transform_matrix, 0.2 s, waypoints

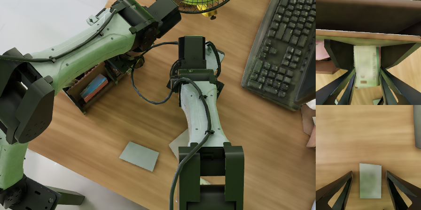R 423 -50 14, 33 -1 -94, -3 -100 0, 76. L 397 140 86, 9 32 -94, 96 -28 0, 51. Camera 109 -93 947, 24 11 -97, 43 -90 0
right matrix: 0.944 -0.029 0.328 0.423 -0.027 -1.000 -0.012 -0.050 0.328 0.003 -0.945 0.014; gripper: 0.076
left matrix: 0.264 0.960 0.093 0.397 0.905 -0.280 0.319 0.140 0.332 0.000 -0.943 0.086; gripper: 0.051

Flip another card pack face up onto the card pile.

right matrix: 0.943 -0.030 0.330 0.424 -0.027 -1.000 -0.012 -0.051 0.330 0.002 -0.944 0.014; gripper: 0.042
left matrix: 0.265 0.960 0.090 0.397 0.902 -0.280 0.329 0.140 0.341 -0.006 -0.940 0.086; gripper: 0.058
